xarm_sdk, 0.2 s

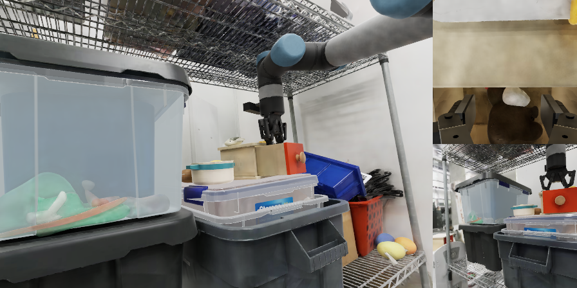R 780 -129 338, 2 1 -100, 32 -95 0, 52. Camera 276 345 287, 88 -47 12, -46 -88 -8
arm.set_servo_cartesian([779.7, -128.8, 338.3, 180.0, -1.3, 18.9])
arm.set_gripper_position(519)

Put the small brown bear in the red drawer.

arm.set_servo_cartesian([765.2, -137.1, 370.4, 180.0, -16.7, 16.3])
